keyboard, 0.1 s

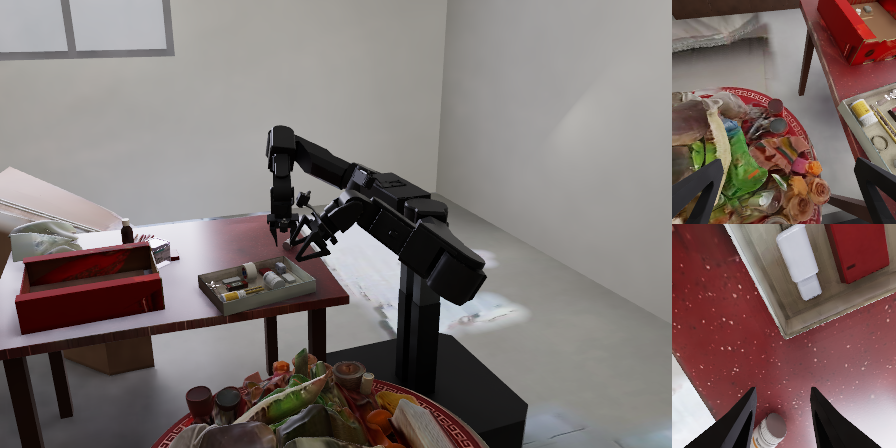R -171 721 1793, 0 100 -1, -99 -1 -10, 41. L -92 547 1321, -78 61 -16, -20 0 98, 99. Base. Camera 803, 0 34 94, 100 0 0

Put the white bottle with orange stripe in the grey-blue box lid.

R> d1 f2 w14 e4 z9
